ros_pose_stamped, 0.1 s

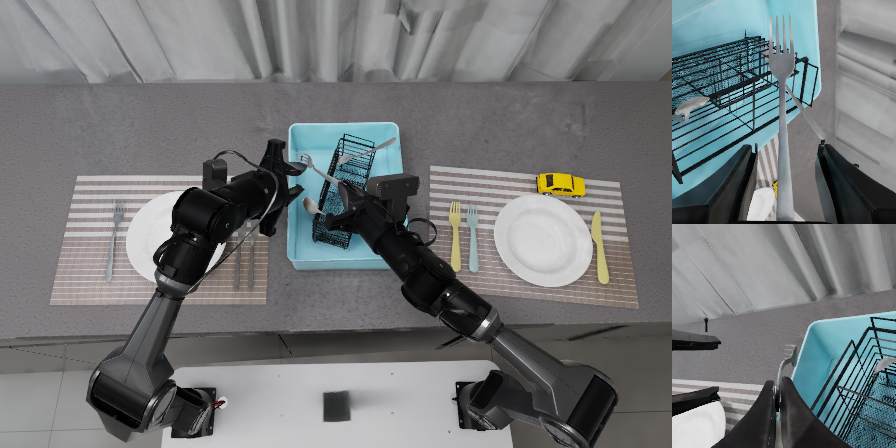R 336 -13 257, 82 47 -33, 32 -85 -43, 2. L 359 63 256, 59 -47 -66, 68 -15 72, 33. Camera -4 24 958, 37 -3 -93, -3 -100 2
right_pose: {position: {x: 0.3364, y: -0.0126, z: 0.2566}, orientation: {x: -0.814, y: -0.022, z: -0.511, w: 0.275}}
right_gripper: {position: 0.0017}
left_pose: {position: {x: 0.3590, y: 0.0634, z: 0.2561}, orientation: {x: 0.750, y: 0.514, z: 0.119, w: 0.398}}
left_gripper: {position: 0.0326}

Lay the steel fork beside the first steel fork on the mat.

right_pose: {position: {x: 0.3386, y: -0.0147, z: 0.2643}, orientation: {x: -0.806, y: -0.023, z: -0.522, w: 0.279}}
right_gripper: {position: 0.0000}
left_pose: {position: {x: 0.3592, y: 0.0622, z: 0.2535}, orientation: {x: 0.750, y: 0.522, z: 0.119, w: 0.389}}
left_gripper: {position: 0.0328}
